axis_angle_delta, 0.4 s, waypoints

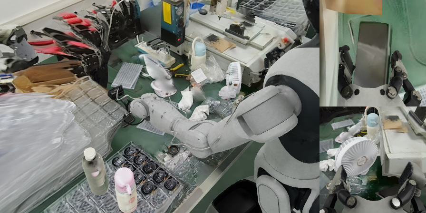R 359 -244 195, 96 15 -25, 15 -99 1, 120. L 635 367 36, 73 21 -66, 19 -98 -9, 83. Camera -245 772 1075, 55 -41 -72, -60 -80 0

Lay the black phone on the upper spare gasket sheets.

left position: -2.5 -9.8 1.0; rotation: 0.00 -0.05 -1.00 23.5; gripper: 4.3
